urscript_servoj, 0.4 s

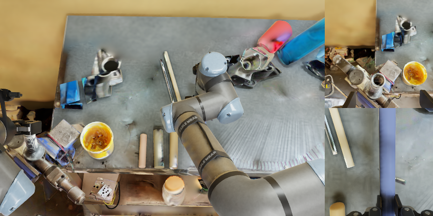R joints -71 -110 -104 -56 90 19, 582 -182 82, 0 0 -100, 1 -100 0, 20. L joints -44 -54 -110 -85 70 41, 377 317 421, 48 2 -88, 2 -100 -1, 88. Camera -7 -52 1349, 43 1 -90, 2 -100 0
servoj([-1.2317, -1.9133, -1.8156, -0.9812, 1.5729, 0.3311]) # right
rq_move(196) # right
servoj([-0.7709, -0.9349, -1.9246, -1.4756, 1.2289, 0.7133]) # left
rq_move(0) # left

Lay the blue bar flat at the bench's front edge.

servoj([-1.2723, -1.9288, -1.9894, -0.7933, 1.5730, 0.2953]) # right
rq_move(254) # right
